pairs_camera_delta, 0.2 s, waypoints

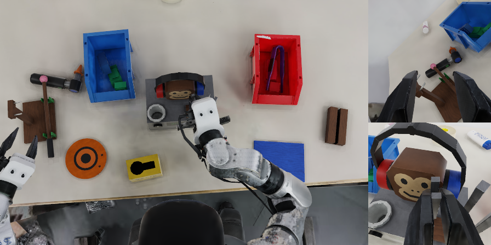R 21 -50 806, -29 -76 58, 95 -30 8, 7. L -334 29 754, 16 -85 50, 74 44 52, 37. Camera 922, 0 -26 -97

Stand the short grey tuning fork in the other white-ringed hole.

R: position x=-1 y=+0 z=-2 rotation rx=-0.6 ry=+0.3 rz=+0.0 grip=-7 | L: position x=+0 y=+0 z=+0 rotation rx=+0.0 ry=+0.1 rz=+0.1 grip=+1
